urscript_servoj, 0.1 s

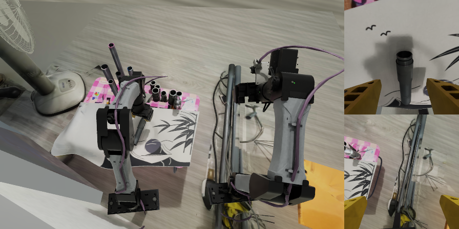R joints -14 77 98 -82 -5 -10, 277 -264 321, 50 -3 -87, -4 -100 1, 94. L joints -7 116 90 -68 -2 15, 361 168 71, -7 4 -100, -38 -93 -1, 60. Camera -92 39 904, 48 -2 -88, -9 -100 -2
servoj([-0.2408, 1.3423, 1.7175, -1.4345, -0.0935, -0.1775]) # right
rq_move(0) # right
servoj([-0.1289, 2.0226, 1.5725, -1.1934, -0.0279, 0.2543]) # left
rq_move(92) # left

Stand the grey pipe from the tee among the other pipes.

servoj([-0.1293, 2.0192, 1.5678, -1.2611, -0.0315, 0.2448]) # left
rq_move(91) # left
